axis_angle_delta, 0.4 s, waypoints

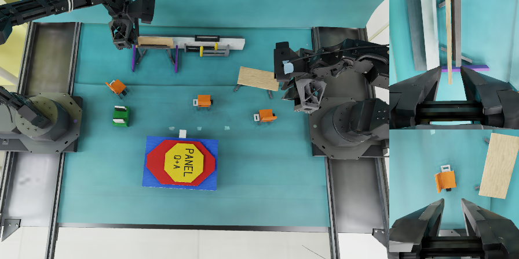R 54 -238 199, -2 28 -96, 100 -4 -3, 21. L 271 194 98, -3 -26 -97, -100 2 2, 24. Camera -205 1 869, 22 0 -97, 2 -100 0

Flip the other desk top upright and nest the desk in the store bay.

right position: 10.1 3.0 -6.1; rotation: -0.72 0.63 -0.28 18.8; gripper: 0.0
left position: -3.5 0.5 6.7; rotation: -0.59 -0.78 0.20 1.7; gripper: 2.5
